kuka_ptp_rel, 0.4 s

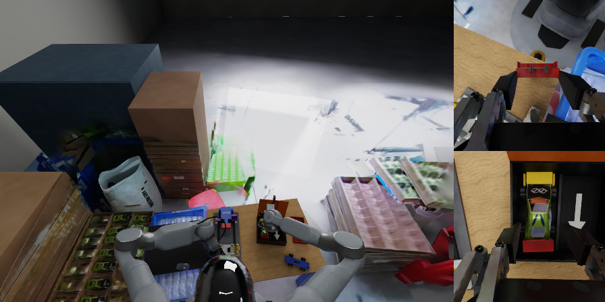R joints 18 38 -77 97 135 -24 53, 511 -246 164, 28 -3 -96, -8 -100 1, 56. L joints -9 -52 70 -103 -13 -2 69, 256 35 173, -45 -27 -85, -54 84 2, 55. Camera -68 -8 1436, 71 1 -71, 1 -100 0

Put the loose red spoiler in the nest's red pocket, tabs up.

R: GRIP(56.0)
L: PTP_REL {A1 -0.82, A2 8.23, A3 -4.48, A4 -1.99, A5 -6.72, A6 12.46, A7 -5.87}
L: GRIP(44.1)
